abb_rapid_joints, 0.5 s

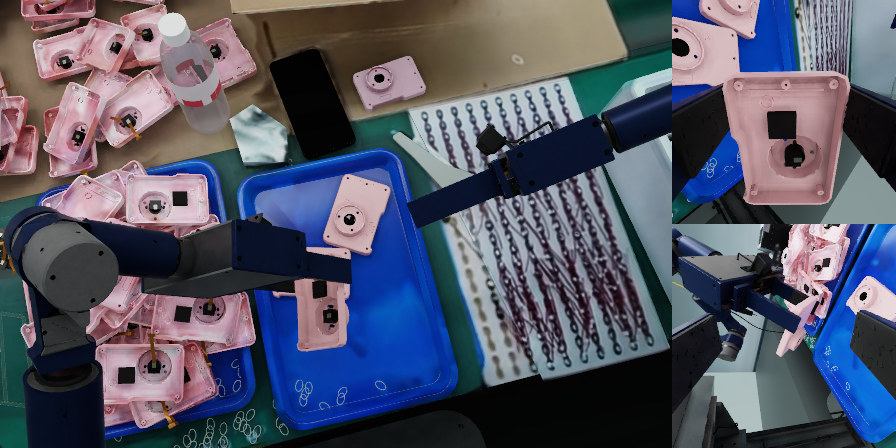R joints -67 70 91 -82 94 102 -3, 424 -146 212, -7 95 -29, 29 -26 -92, 86. L joints -114 -120 110 -93 -26 108 -29, 400 -21 142, -11 -69 -72, -17 -70 69, 67. Camera 239 -6 868, 28 -7 -96, -25 -97 -1
T_ROB_R: MoveAbsJ [-66.9,70.3,90.5,-81.6,94.0,101.9,-2.7], vmax, fine, tool0;
T_ROB_R: g_MoveTo 85.6;
T_ROB_L: MoveAbsJ [-113.8,-120.0,110.5,-92.6,-25.6,107.9,-29.1], vmax, fine, tool0;
T_ROB_L: g_MoveTo 66.6;

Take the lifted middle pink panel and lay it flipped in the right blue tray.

T_ROB_R: MoveAbsJ [-70.6,81.6,89.5,-71.9,97.6,97.3,1.0], vmax, fine, tool0;
T_ROB_R: g_MoveTo 85.9;
T_ROB_L: MoveAbsJ [-116.7,-115.9,80.3,-75.4,-60.8,97.8,-9.1], vmax, fine, tool0;
T_ROB_L: g_MoveTo 56.2;
